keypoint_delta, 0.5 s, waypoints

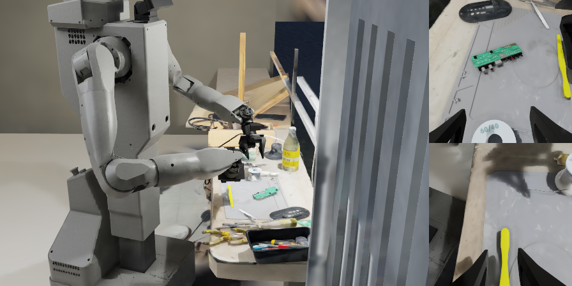R 59 808 1796, -5 69 72, 100 0 7, 29. L 172 758 1916, 17 59 -79, -98 -1 -21, 61. Camera 872, 0 34 94, 100 0 0

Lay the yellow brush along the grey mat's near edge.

R506467456499502498508501497 L500500500495500499504500501
